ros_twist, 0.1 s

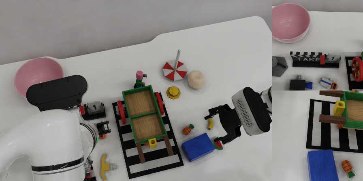R 314 -207 77, 10 44 -89, 99 8 15, 60. L 348 111 194, 42 -7 -90, -3 -100 6, 12. Camera 111 68 804, 45 -11 -89, -25 -97 0

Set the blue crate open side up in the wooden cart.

right_twist: {linear: {x: -0.030, y: -0.014, z: -0.007}, angular: {x: 0.13, y: 0.23, z: 0.23}}
right_gripper: {position: 0.060}
left_twist: {linear: {x: 0.000, y: 0.000, z: 0.000}, angular: {x: 0.00, y: 0.00, z: 0.00}}
left_gripper: {position: 0.012}
